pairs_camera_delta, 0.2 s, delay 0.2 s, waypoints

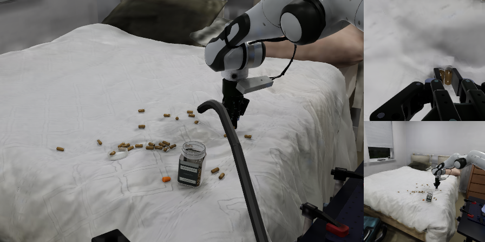R 169 16 1658, -1 93 37, -78 23 -58, 20. Camera 687, 0 -92 -39

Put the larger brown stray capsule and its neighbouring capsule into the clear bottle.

position x=+0 y=-38 z=-38 rotation rx=+1.2 ry=+0.0 rz=+0.0 grip=-20
